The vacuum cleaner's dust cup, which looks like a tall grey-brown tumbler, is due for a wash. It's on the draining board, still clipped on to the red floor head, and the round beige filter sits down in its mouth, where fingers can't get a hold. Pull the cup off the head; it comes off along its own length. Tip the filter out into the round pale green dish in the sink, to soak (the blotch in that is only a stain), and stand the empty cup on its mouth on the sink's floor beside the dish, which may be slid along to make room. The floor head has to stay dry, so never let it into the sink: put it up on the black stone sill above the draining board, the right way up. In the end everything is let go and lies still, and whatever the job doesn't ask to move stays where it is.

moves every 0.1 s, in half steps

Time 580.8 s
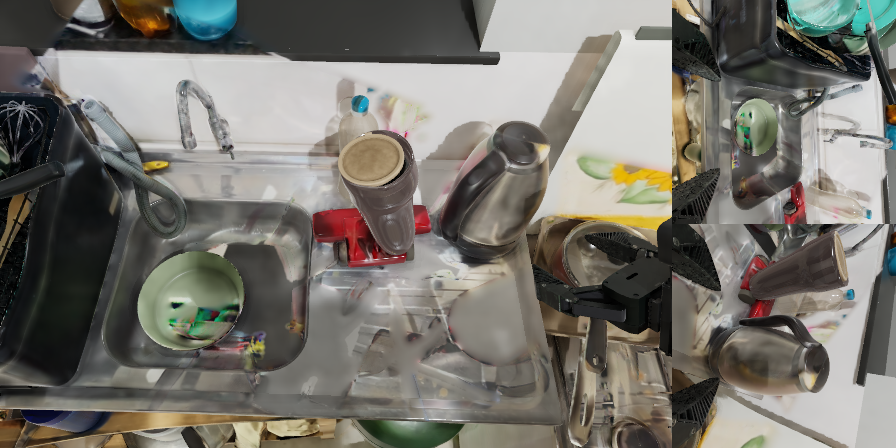C561 R574651328462558572588499548095e592642210 L419651262502556583600502496095e459614136

R497508499500498500500 L520508515501506497500
R496516499500494500500 L539516527500514494500
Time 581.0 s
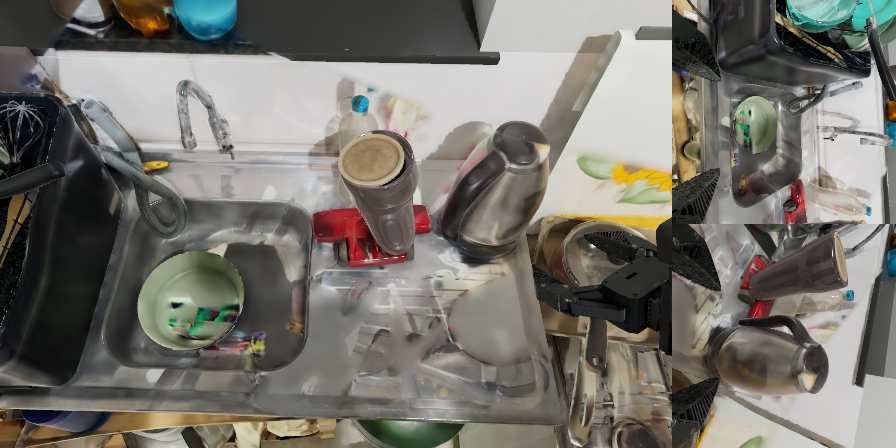C561 R574652328461557572587499549095e592642210 L421652264505556583600501494095e457615136

R494524496500492500500 L552518535501518491500e437492502
R498524494500494500500 L552518535502518493500e431488502
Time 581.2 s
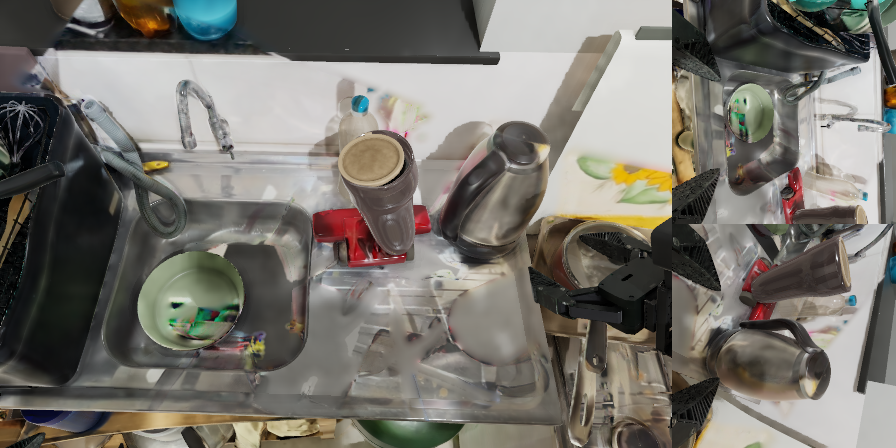C561 R573653328459557571586498551095e592641208 L426653268511555583599499488095e451615137

R498524494500494500500e522486478 L550524530500518494500
R496524495500494500500e529484480 L551522532499518492500
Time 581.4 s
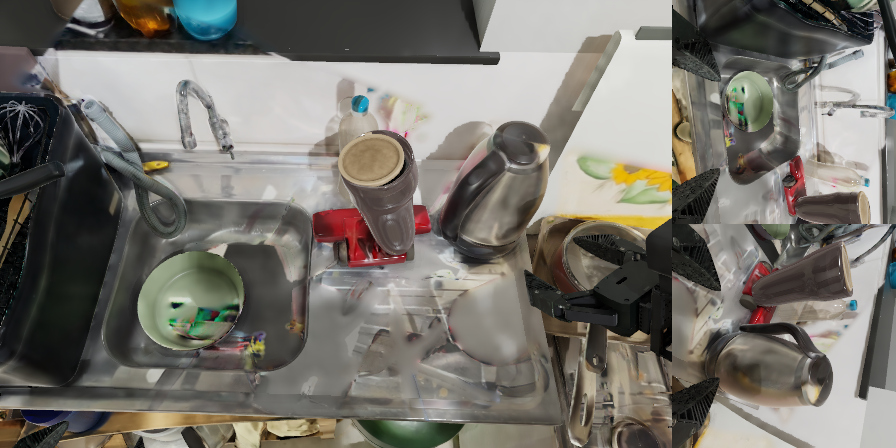C561 R572655328457556570585498553095e593640207 L431656271517555582598496482095e446615138

R504526494499494498500 L550518536501518491500
R501524496500494500500 L553518537502518493500e446514527
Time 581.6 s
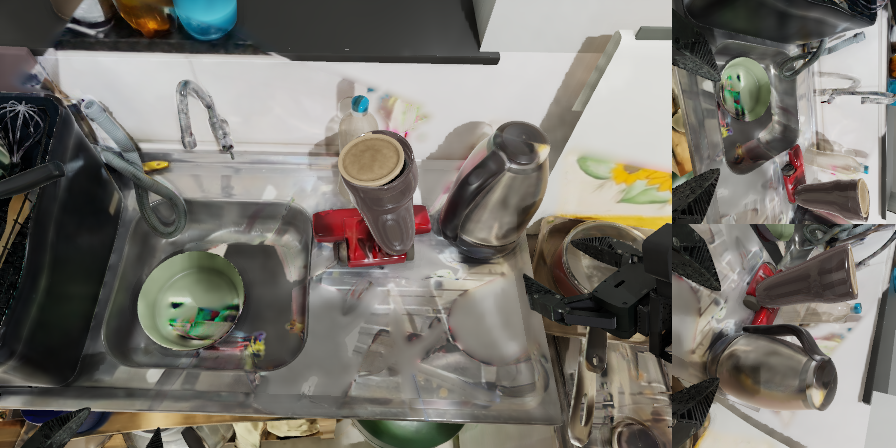C561 R572657328455556570583498555095e595639205 L436657274524554581597494476095e441617141

R497524497500494500500 L552518535502516493500e447512530
R494524496500494500500e527484485 L551520533499518492500
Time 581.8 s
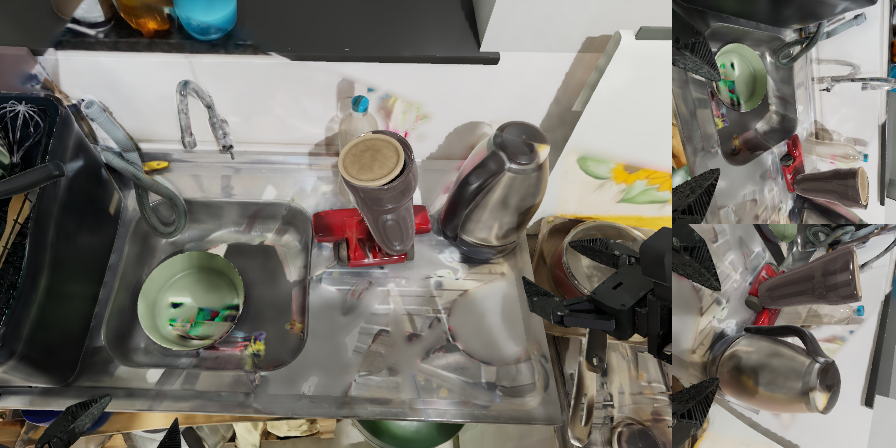C561 R571659328454556569582497557095e596639204 L441659277530553579595491470095e436618144

R488524496503496501500e529482480 L550518536501518491500
R490526495504496499500 L550518536502518493500
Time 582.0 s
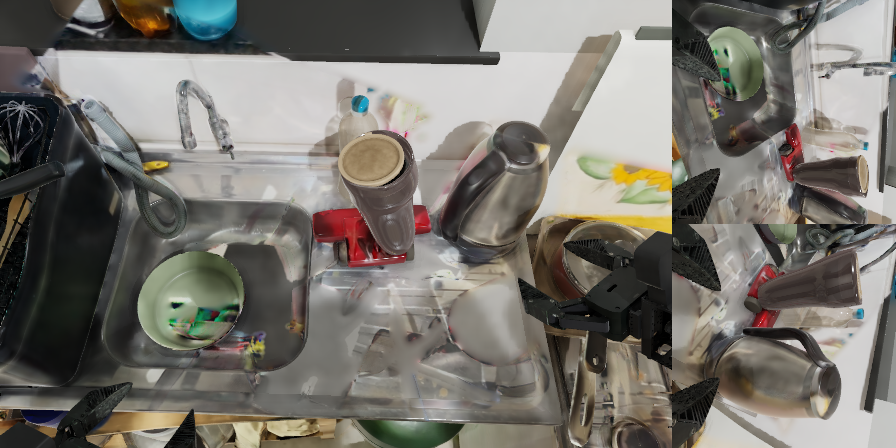C561 R570661328453554570581496558095e598637202 L446661281536552578593489464095e432620147

R481528494505496503500 L552518535502518493500
R475526496508498504500 L550518536502518493500
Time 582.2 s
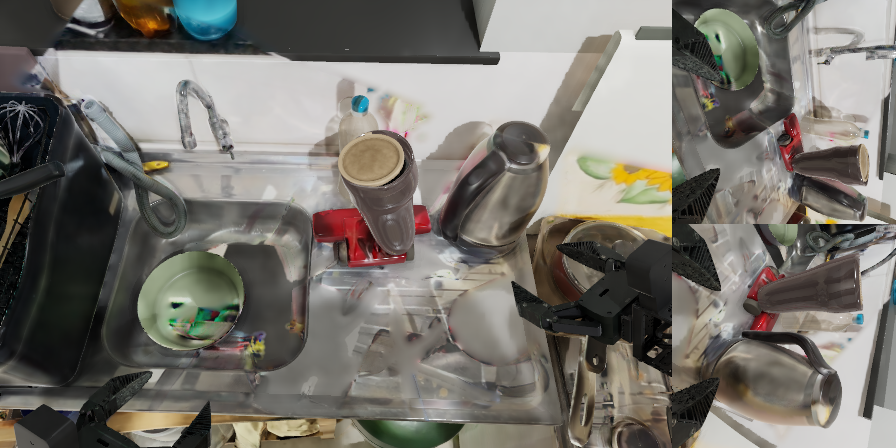C561 R569662328452552570581495559095e598637200 L450663283541551576591487460095e430622151

R472528497510502505500e506484468 L550516536502516493500
R468526498512502504500e515480470 L550518536502516493500
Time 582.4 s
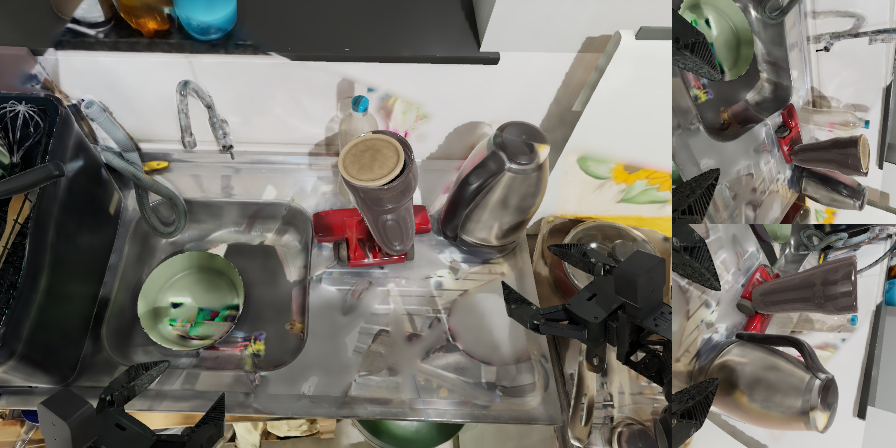C561 R565664329452547574581493558095e597635197 L456665287547549573587485454095e426625156

R464532493511502503500 L550516536502518493500
R456530496515504506500 L550518536500518494500
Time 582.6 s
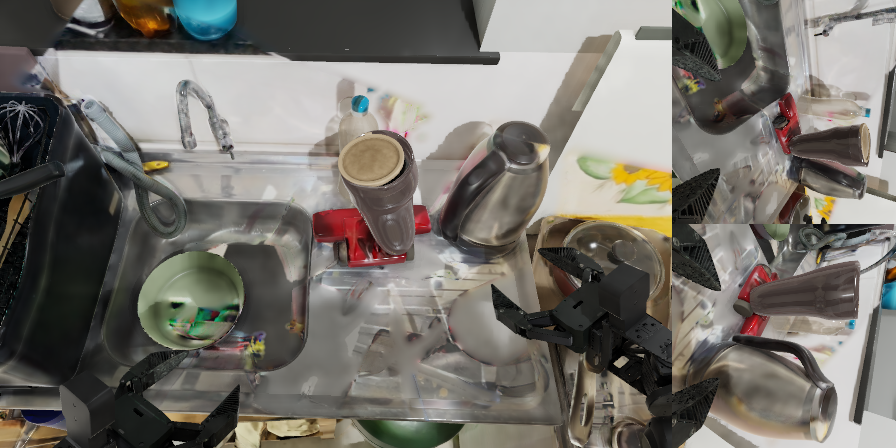C561 R562666329452542577582490556095e597634194 L461667291553548570584482448095e424627161

R451528498516506509500e494490477 L548518537502516493500
R451530498518508509500e505488484 L548518537502516493500
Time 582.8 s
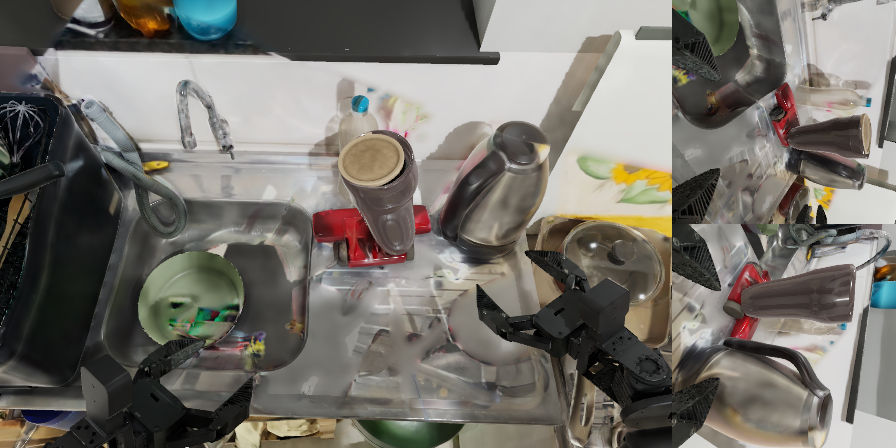C561 R557667330453534582584489553095e595634192 L466669294558546567580481444095e423630167

R449530494516506505500 L547522535500516494500
R448530494517506507500 L546524535501514496500
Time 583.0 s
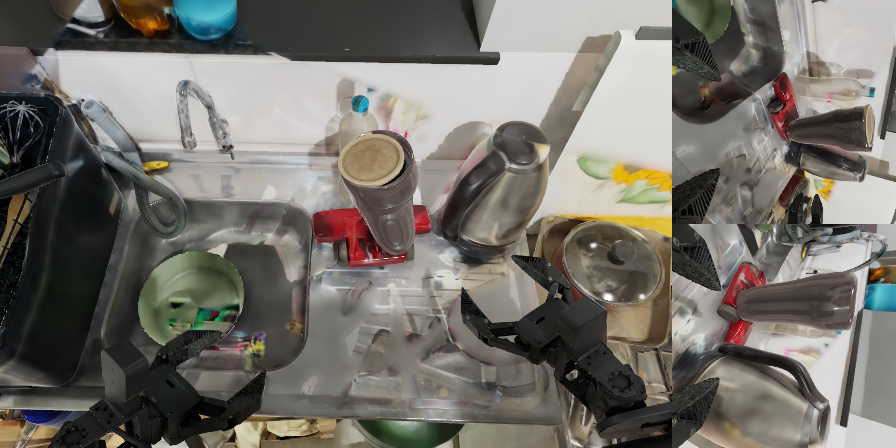C561 R553670330455528585586487550095e594633191 L470671297562545564577479440095e422632172

R448524501520506508500e492508507 L545528533503512495500
R448526503520508508500e503510520 L545530533503512495500
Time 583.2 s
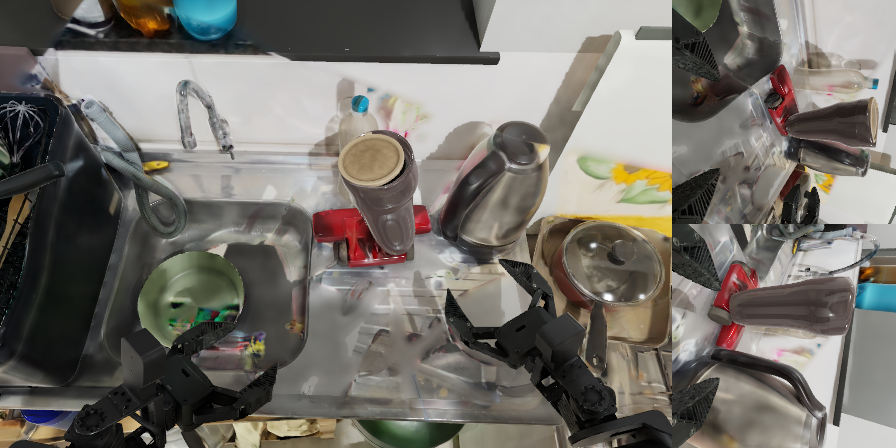C561 R548672330457520588588486546095e592634192 L475674300566543562574478436095e423634177

R446524501519506506500 L542536532501510496500
R444524502519506506500 L540538531501508496500
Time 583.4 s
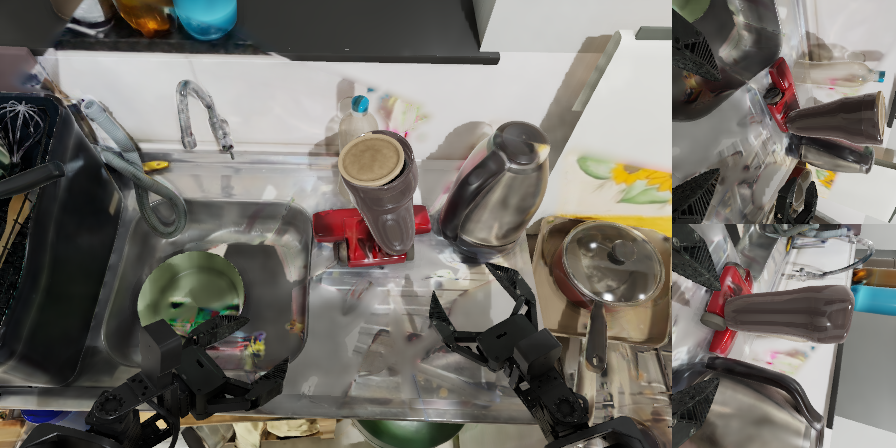C561 R543674330459512590589484543095e591636194 L479678303568542560572478434095e424636181

R451520506517506507500e489522537 L536536526499506496500
R458518506515504508500e504518543 L530532521
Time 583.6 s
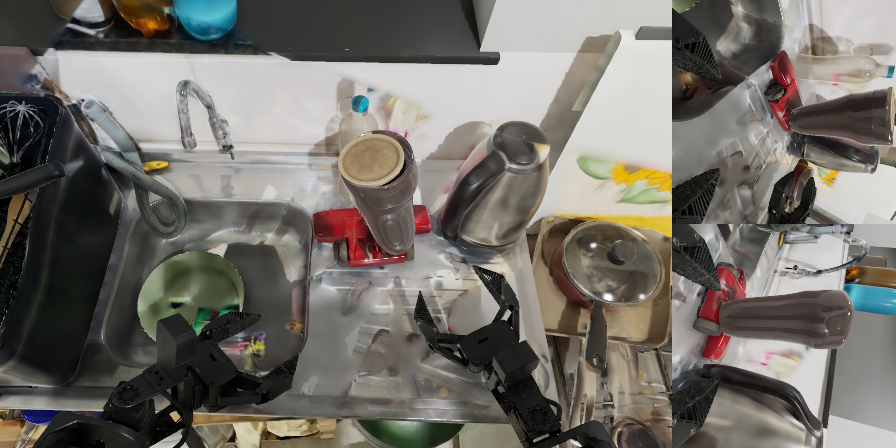C561 R539675331461505592591484539095e590638197 L482682306570542558570477433095e426638185

R463514504514502504500 L525524519501502497500
R478510503507502502500 L516514511
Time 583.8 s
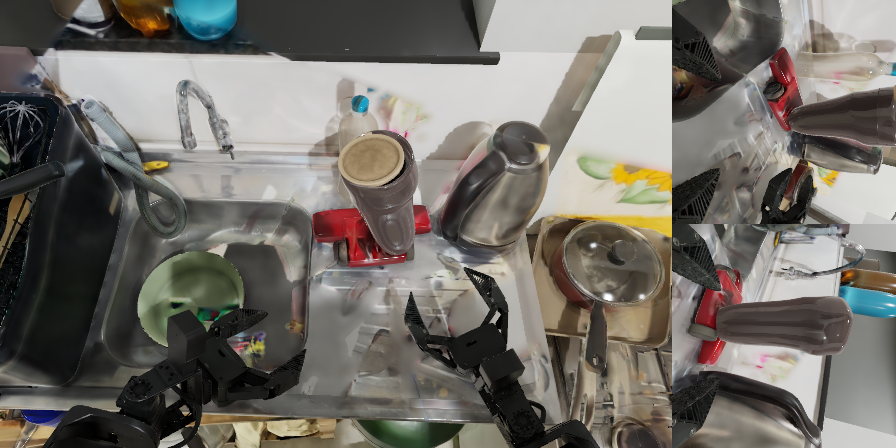C561 R537676331462501592591483538095e590639200 L484683307570541558570477432095e427639186

R482506504505502503500e518506530 L511512509
R484502503507502502500e529504537 L511512509500502500500
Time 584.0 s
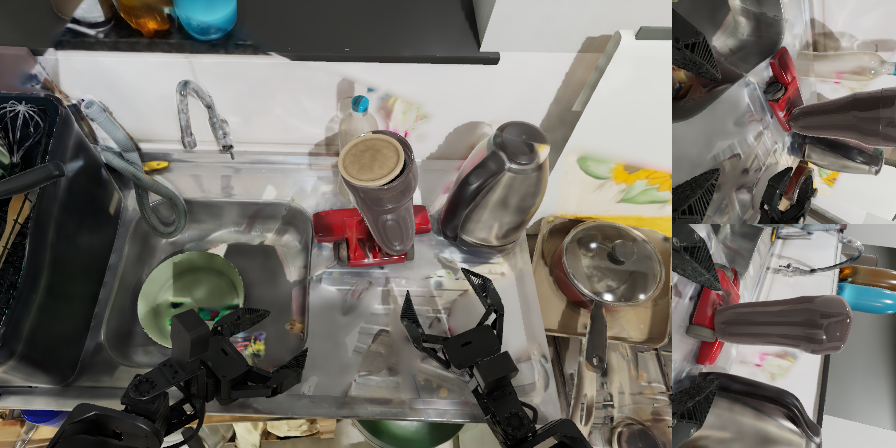C561 R535677331464499593592483535095e590640203 L485685308570541558569476432095e428640188

R477506501506498500500 L513514508
R484504501504500501500 L511510509
